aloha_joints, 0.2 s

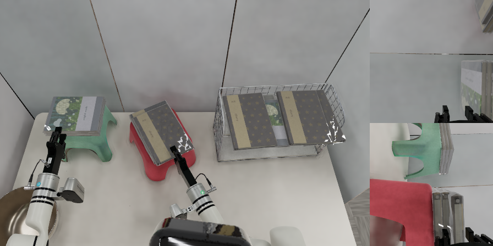R joints 33 129 -163 -34 83 -58 246, 457 30 155, 89 46 -1, 1 0 100, 34. L joints 12 -107 95 82 -4 21 66, 466 375 262, 100 0 -1, -1 0 -100, 34. Camera -2 3 1048, 54 -1 -84, -1 -100 0
[0.217, -1.866, 1.661, 1.424, -0.068, 0.359, 1.144, 0.57, 0.577, 2.259, -2.848, -0.593, 1.453, -1.018, 4.296, 0.58]

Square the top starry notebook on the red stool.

[0.217, -1.866, 1.661, 1.424, -0.068, 0.359, 1.144, 0.59, 0.538, 2.230, -2.870, -0.661, 1.457, -1.029, 4.257, 0.59]
